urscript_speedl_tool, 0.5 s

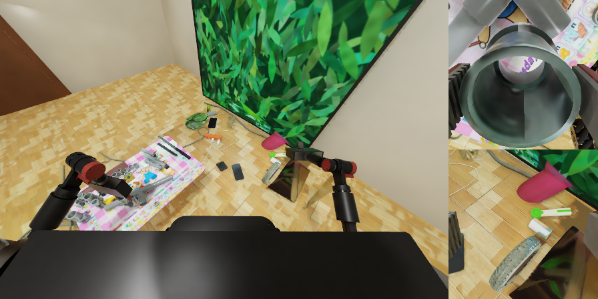R 406 652 509, 2 64 76, 100 -2 -1, 70. L -470 672 235, -4 100 -5, 98 3 -21, 54. Base. Camera 811, 1 79 61, 100 -1 0

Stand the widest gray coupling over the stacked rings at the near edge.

speedl(in_tool([0.000, 0.000, 0.000, 0.00, 0.00, 0.00]), a=5) # right
rq_move(0) # right
speedl(in_tool([0.026, 0.117, -0.009, -0.07, 0.11, -0.02]), a=5) # left
rq_move(108) # left
set_base([0.000, 0.000, 0.000])
